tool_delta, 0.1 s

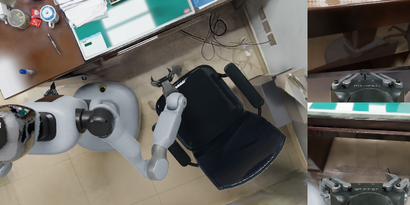R -19 1587 90, -30 77 57, 89 0 46, 101. L -714 1745 28, -9 60 79, 99 0 12, 0. Camera 1597, -3 100 -6, 100 3 0

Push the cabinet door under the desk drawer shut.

R483494486500499500501 L495504500500500500500
